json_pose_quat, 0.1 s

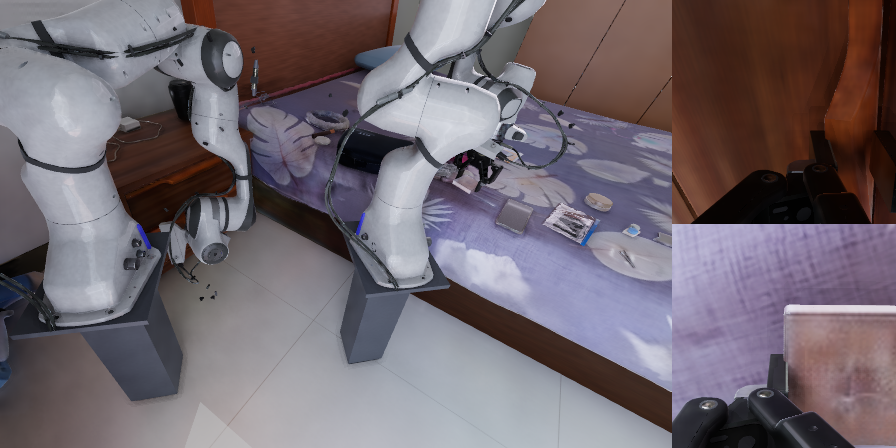R 188 -642 409, 0 0 -100, 90 43 0, 68. L 402 238 151, 88 34 -33, 32 11 94, 26. Camera -524 7 895, 73 -24 -64, -22 -97 12
{"right": {"position": [0.188, -0.642, 0.409], "rotation": [0.000, -0.536, -0.844, -0.002], "gripper": 0.068}, "left": {"position": [0.402, 0.238, 0.151], "rotation": [0.323, 0.464, 0.672, 0.478], "gripper": 0.026}}

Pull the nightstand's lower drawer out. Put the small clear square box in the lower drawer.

{"right": {"position": [0.187, -0.642, 0.410], "rotation": [0.000, -0.536, -0.844, -0.003], "gripper": 0.028}, "left": {"position": [0.400, 0.236, 0.148], "rotation": [0.320, 0.463, 0.677, 0.475], "gripper": 0.000}}
